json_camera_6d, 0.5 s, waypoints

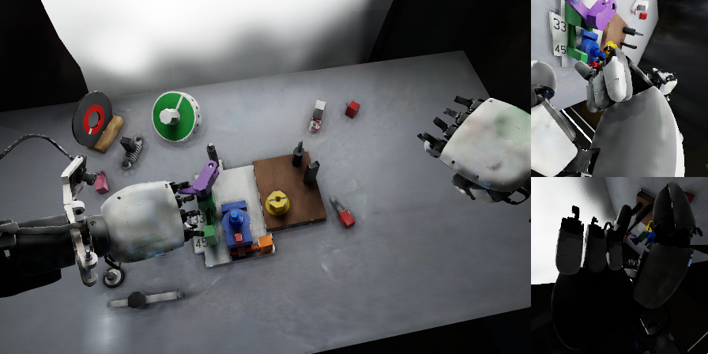R 271 -19 507, -31 35 89, 67 74 -6, 35, tips 43 104 69, 46 44 74, 27 74 4, 40 74 -9, 51 73 -27. L -165 83 530, 9 61 79, 94 -32 14, 27, tips 35 -99 69, 35 -45 71, 12 -75 5, 24 -77 -10, 38 -77 -26. Camera 640, 0 -43 -90
{"right": {"position": [0.271, -0.019, 0.507], "rotation": [0.675, -0.576, 0.460, 0.671, 0.740, -0.058], "gripper": 0.035, "thumb": [0.043, 0.104, 0.069], "index": [0.046, 0.044, 0.074], "middle": [0.027, 0.074, 0.004], "ring": [0.040, 0.074, -0.009], "little": [0.051, 0.073, -0.027]}, "left": {"position": [-0.165, 0.083, 0.530], "rotation": [-0.334, -0.730, 0.597, 0.938, -0.318, 0.136], "gripper": 0.027, "thumb": [0.035, -0.099, 0.069], "index": [0.035, -0.045, 0.071], "middle": [0.012, -0.075, 0.005], "ring": [0.024, -0.077, -0.010], "little": [0.038, -0.077, -0.026]}}

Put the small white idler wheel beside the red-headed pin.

{"right": {"position": [0.271, -0.019, 0.507], "rotation": [0.676, -0.576, 0.460, 0.670, 0.740, -0.058], "gripper": 0.040, "thumb": [0.043, 0.103, 0.069], "index": [0.046, 0.044, 0.074], "middle": [0.027, 0.074, 0.004], "ring": [0.040, 0.074, -0.009], "little": [0.051, 0.073, -0.027]}, "left": {"position": [-0.258, 0.137, 0.540], "rotation": [-0.420, -0.723, 0.549, 0.903, -0.391, 0.177], "gripper": 0.024, "thumb": [0.035, -0.099, 0.069], "index": [0.035, -0.044, 0.071], "middle": [0.012, -0.075, 0.005], "ring": [0.024, -0.077, -0.010], "little": [0.038, -0.077, -0.026]}}
